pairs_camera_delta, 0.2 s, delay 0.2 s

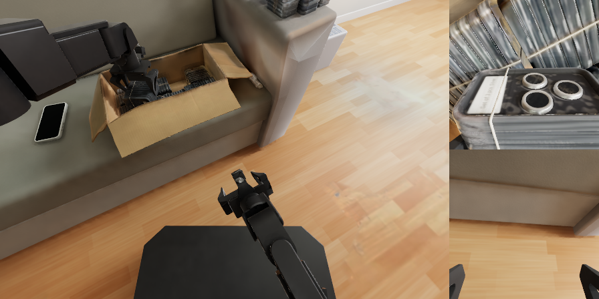R 41 102 552, -28 -39 88, 88 -46 8, 99. L -276 -193 604, 1 58 81, 100 3 -4, 84. Base. Camera 520, 0 -50 -87

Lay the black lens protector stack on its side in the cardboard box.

R: position x=+0 y=+0 z=+0 rotation rx=+0.0 ry=+0.1 rz=+0.0 | L: position x=-3 y=-4 z=-1 rotation rx=+0.3 ry=-0.2 rz=+0.1 grip=-41 | base forward=+0 left=+0 turn_left=+0.0
